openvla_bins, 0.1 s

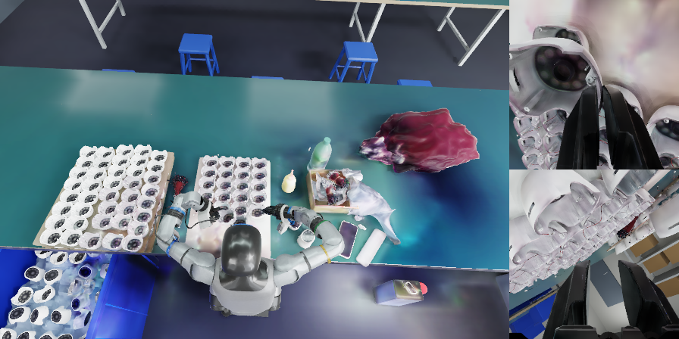R 49 175 1159, -80 -3 60, -60 18 -78, 22. L -160 202 1146, 45 53 72, -89 31 33, 4. Camera 1181, 3 -54 -84

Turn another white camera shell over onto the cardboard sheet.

132 129 130 119 139 133 65 124 128 128 130 122 134 0
